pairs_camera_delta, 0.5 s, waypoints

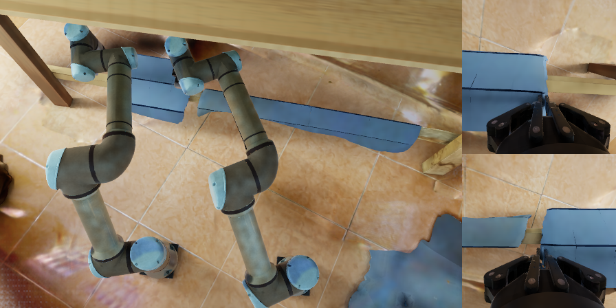R -168 -302 1429, 4 18 98, -98 -19 7, 10. L -510 -362 1454, 4 18 98, -99 -13 7, 9. Camera 1471, 0 -39 -92

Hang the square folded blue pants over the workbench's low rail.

R: position x=-1 y=+1 z=+0 rotation rx=+0.3 ry=+0.8 rz=+0.2 grip=+23 | L: position x=-1 y=+1 z=+0 rotation rx=-0.1 ry=+0.0 rz=+0.0 grip=+24
